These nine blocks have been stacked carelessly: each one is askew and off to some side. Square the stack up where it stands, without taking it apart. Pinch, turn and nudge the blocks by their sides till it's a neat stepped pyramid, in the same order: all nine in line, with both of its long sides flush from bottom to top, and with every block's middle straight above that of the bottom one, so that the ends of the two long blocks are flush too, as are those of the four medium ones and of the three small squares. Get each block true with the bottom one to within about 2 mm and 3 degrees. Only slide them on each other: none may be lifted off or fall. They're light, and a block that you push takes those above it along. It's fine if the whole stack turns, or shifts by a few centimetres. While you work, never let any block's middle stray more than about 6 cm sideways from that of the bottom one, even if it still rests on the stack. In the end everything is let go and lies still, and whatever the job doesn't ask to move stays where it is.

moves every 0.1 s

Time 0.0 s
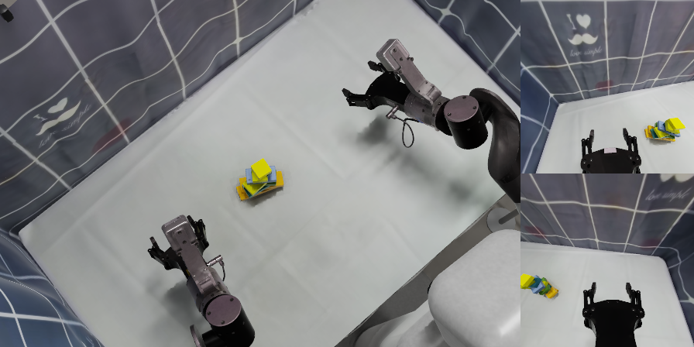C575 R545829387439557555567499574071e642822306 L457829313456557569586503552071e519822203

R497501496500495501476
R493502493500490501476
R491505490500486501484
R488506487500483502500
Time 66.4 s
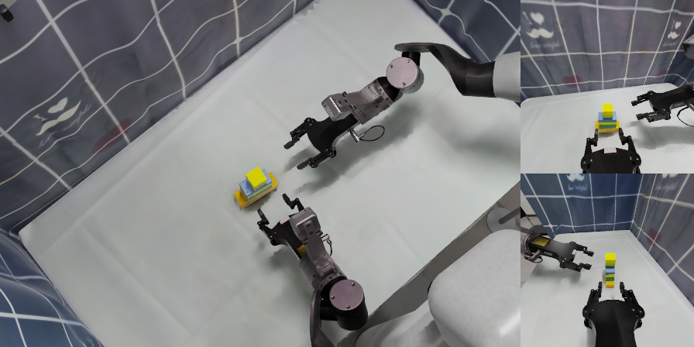C575 R514841350422542453448499585042e632775364 L505842327452543577585500553050e532822197

L504498493
L504499494
L502499496
L501499498
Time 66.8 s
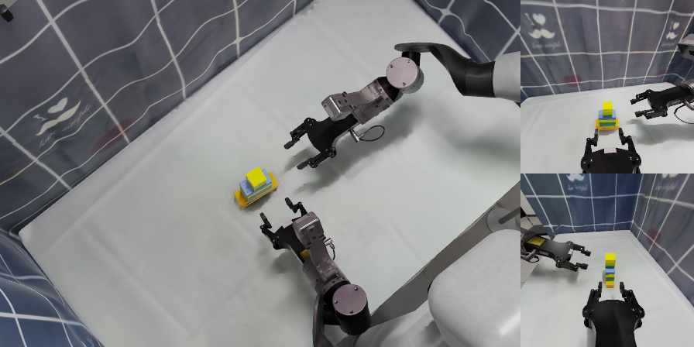C575 R514841350422542453448499585042e632775364 L506841325452543577585500553050e532822196

hold
hold
hold
hold
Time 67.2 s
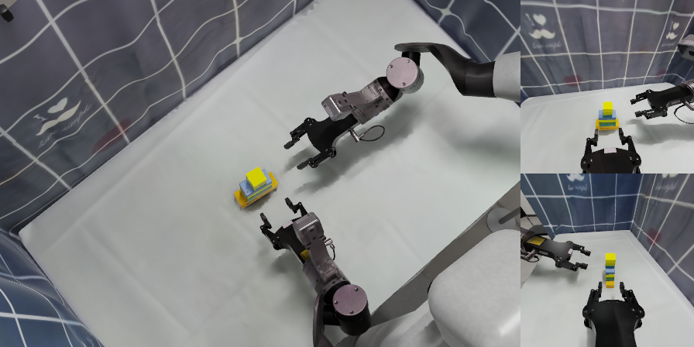C575 R514841350422542453448499585042e632775364 L506841325452543577585500553050e532822196

hold
hold
hold
hold
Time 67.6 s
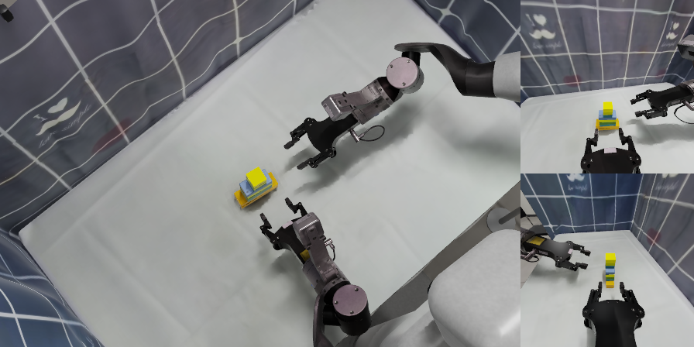C575 R514841350422542453448499585042e632775364 L506841325452543577585500553050e532822195

hold
hold
hold
hold
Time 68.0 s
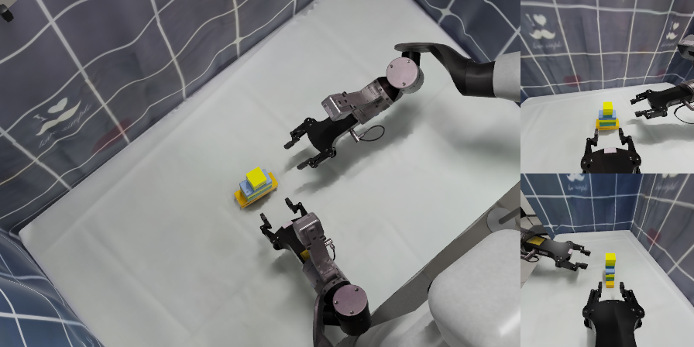C575 R514841350422542453448499585042e632775364 L506841325452543577585500553050e532822195

done
